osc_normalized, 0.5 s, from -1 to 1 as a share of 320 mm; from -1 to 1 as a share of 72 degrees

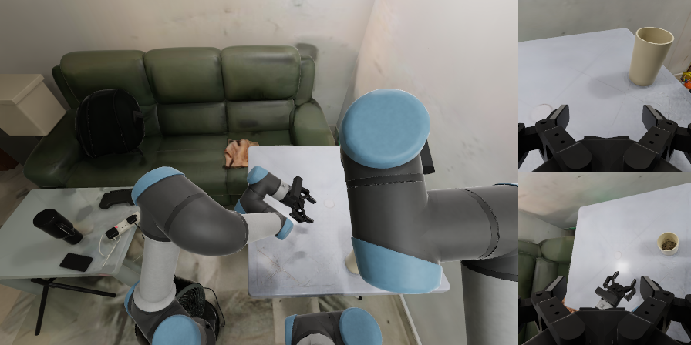R 266 -196 883, 49 -35 -80, -86 -10 -49, 85. L 410 -206 423, -26 -79 -55, -95 31 1, 85. Camera -43 27 1259, 62 -2 -78, -4 -100 0

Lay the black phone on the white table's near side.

[0.000, 0.000, 0.000, 0.000, 0.000, 0.000, -1.00, 0.089, 0.464, 0.040, 0.046, 0.023, 0.318, -1.00]
